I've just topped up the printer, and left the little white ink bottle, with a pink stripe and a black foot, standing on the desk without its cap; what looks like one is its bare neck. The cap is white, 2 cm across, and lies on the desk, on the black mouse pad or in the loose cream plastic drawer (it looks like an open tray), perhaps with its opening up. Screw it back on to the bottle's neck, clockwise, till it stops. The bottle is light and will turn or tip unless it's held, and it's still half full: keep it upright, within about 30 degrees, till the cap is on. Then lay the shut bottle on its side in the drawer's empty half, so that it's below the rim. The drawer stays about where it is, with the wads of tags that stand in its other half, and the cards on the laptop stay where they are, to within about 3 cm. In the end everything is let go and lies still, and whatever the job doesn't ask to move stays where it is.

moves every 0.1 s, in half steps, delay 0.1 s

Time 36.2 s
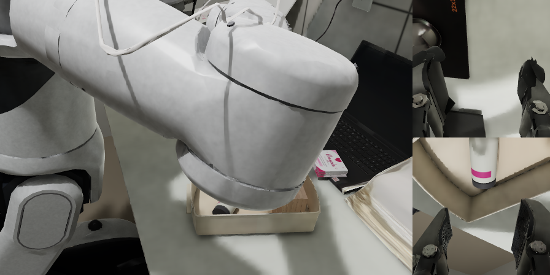C535 R512602376497600496588500452055e509527301 L483593468513599503407513466059e440467500

hold
hold
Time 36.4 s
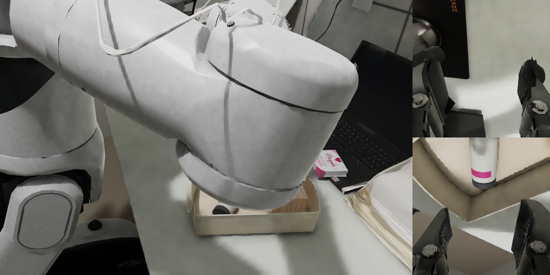C535 R512602376497600496588500452055e509527301 L483593468513599503407513466059e440467500

hold
hold
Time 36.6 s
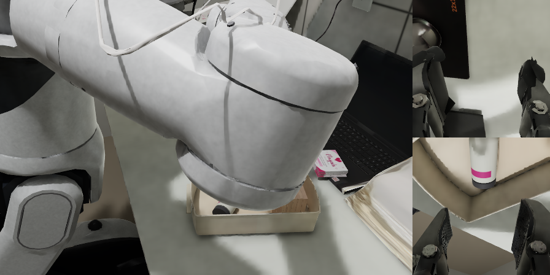C535 R512602376497600496588500452055e509527301 L483593468513599503407513466059e440467500

done
